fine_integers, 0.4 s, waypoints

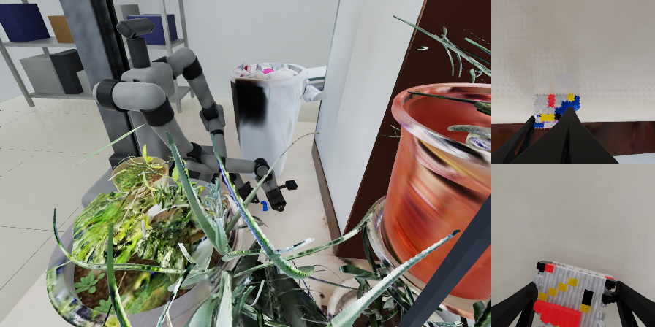R 505 -12 25, 33 21 -92, 34 -94 -9, 66. L 403 -8 31, 61 19 -77, -22 97 6, 0. Camera 430 -843 818, -8 82 -56, 100 10 0
50491,-1174,2459,-28916,-4773,-5550,6563,40258,-845,3088,-2508,24430,1757,0

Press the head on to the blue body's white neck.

50642,-1133,2179,-28877,-4883,-5631,5931,40268,-1679,2151,-2453,24513,1496,10
